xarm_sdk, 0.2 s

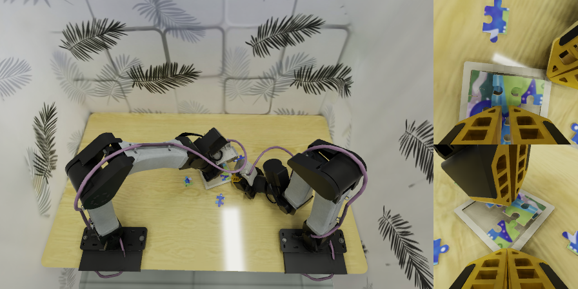R 206 -72 16, 37 80 -47, 91 -42 -1, 0. L 235 -10 34, 18 -35 -92, -87 -49 1, 6. Camera -123 -16 866, 48 1 -88, 1 -100 0
right.set_servo_cartesian([206.3, -71.7, 15.5, -178.4, -61.7, 63.5])
right.set_gripper_position(0)
left.set_servo_cartesian([234.5, -10.0, 33.9, 179.4, -23.1, -60.7])
left.set_gripper_position(57)

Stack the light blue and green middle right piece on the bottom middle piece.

right.set_servo_cartesian([195.6, -80.3, -1.9, -175.5, -57.0, 61.0])
left.set_servo_cartesian([235.9, -10.5, 33.4, 179.6, -23.3, -60.9])
left.set_gripper_position(22)
